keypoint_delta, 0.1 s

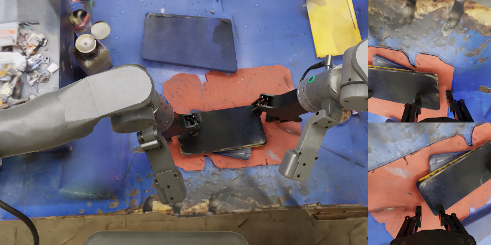R 174 851 258, -38 92 7, -91 -39 16, 28. L 20 847 219, 29 96 5, -94 29 -19, 42. Camera 875, 3 96 27, 100 -3 0

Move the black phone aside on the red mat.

R498504500504502497496498499 L503505499504499501496502498
